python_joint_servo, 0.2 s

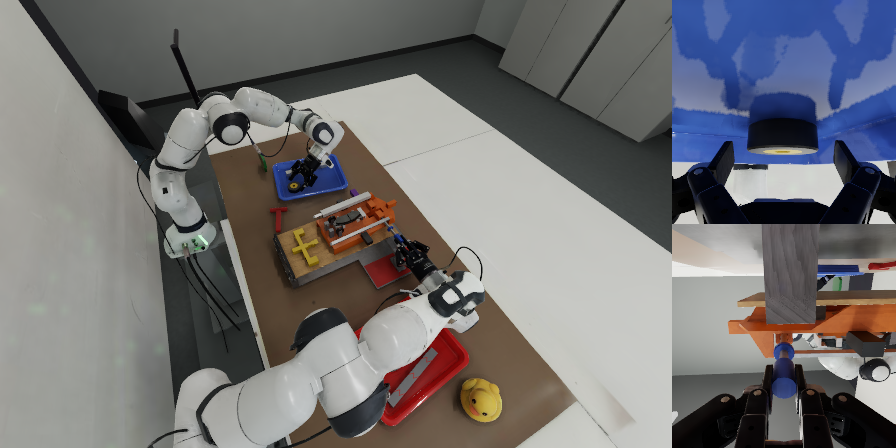R joints -10 49 15 -82 81 95 50, 689 -122 136, -5 100 1, -100 -5 1, 21. L joints -3 38 3 -87 -10 75 -7, 471 411 23, -77 -18 -61, 23 -97 0, 87. Camera 245 -528 951, 26 55 -79, 90 -43 0
right.servo_j([-0.178, 0.857, 0.264, -1.433, 1.407, 1.660, 0.871])
right.gripper.move(0.021)
left.servo_j([-0.055, 0.665, 0.059, -1.516, -0.167, 1.309, -0.123])
left.gripper.move(0.087)

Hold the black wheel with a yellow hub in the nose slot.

right.gripper.move(0.000)
left.servo_j([-0.053, 0.661, 0.058, -1.540, -0.170, 1.340, -0.111])
